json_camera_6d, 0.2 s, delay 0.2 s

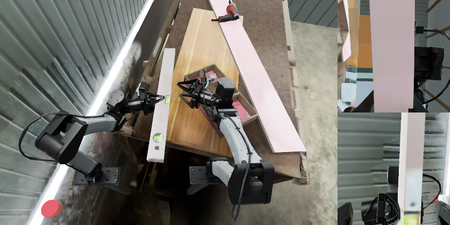R 55 -94 749, -87 -34 36, 15 50 85, 77. L -30 -55 768, 98 -20 6, -6 -55 -83, 23. Camera 922, 2 -48 -87
{"right": {"position": [0.055, -0.094, 0.749], "rotation": [0.473, -0.794, 0.382, 0.155, 0.502, 0.851], "gripper": 0.077}, "left": {"position": [-0.030, -0.055, 0.768], "rotation": [-0.196, -0.811, 0.551, -0.064, -0.550, -0.832], "gripper": 0.023}}

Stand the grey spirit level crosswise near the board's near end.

{"right": {"position": [0.038, -0.093, 0.751], "rotation": [0.447, -0.801, 0.398, 0.141, 0.502, 0.853], "gripper": 0.076}, "left": {"position": [-0.029, -0.064, 0.747], "rotation": [-0.215, -0.828, 0.518, -0.130, -0.501, -0.856], "gripper": 0.000}}
